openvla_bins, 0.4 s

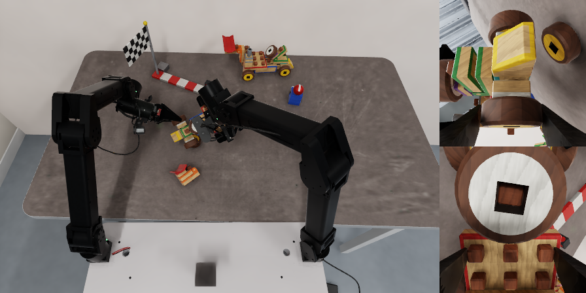R -24 -93 878, -23 -2 97, -45 -89 -13, 77. L -142 -91 903, 93 28 22, -22 -2 97, 51. Camera 836, 1 -52 -86

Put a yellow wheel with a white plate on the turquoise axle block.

122 110 121 141 119 143 105 132 136 131 122 126 127 29
